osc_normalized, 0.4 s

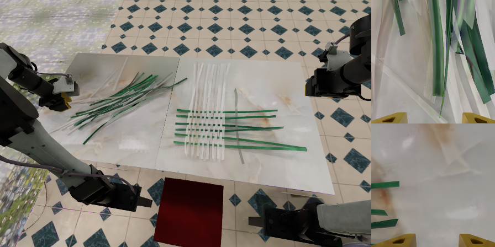R 362 -319 185, 35 0 -94, 1 -100 0, 24. L 297 558 94, 11 -13 -99, -91 -41 -5, 30. Camera -17 -9 619, 46 14 -88, 15 -99 -7

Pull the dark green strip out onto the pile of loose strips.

[0.000, 0.000, 0.000, 0.000, 0.000, 0.000, 0.48, 0.007, -0.004, 0.035, 0.022, -0.015, 0.000, 0.35]
